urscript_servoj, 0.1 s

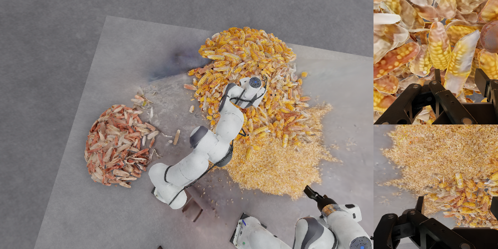R joints -2 -62 -7 -160 -3 125 -8, 348 -352 383, 45 0 -89, -1 100 0, 88. L joints -23 46 15 -81 -14 132 -93, 745 157 88, 13 -2 -99, -99 4 -13, 50. Camera 136 268 1374, 19 11 -98, 50 -87 0
servoj([-0.0424, -1.0795, -0.1255, -2.7984, -0.0512, 2.1872, -0.1336]) # right
rq_move(1) # right
servoj([-0.3994, 0.8101, 0.2676, -1.4115, -0.2521, 2.3081, -1.6158]) # left
rq_move(110) # left

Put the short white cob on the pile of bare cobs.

servoj([-0.3965, 0.6390, 0.2873, -1.5939, -0.2270, 2.2989, -1.4882]) # left
rq_move(111) # left
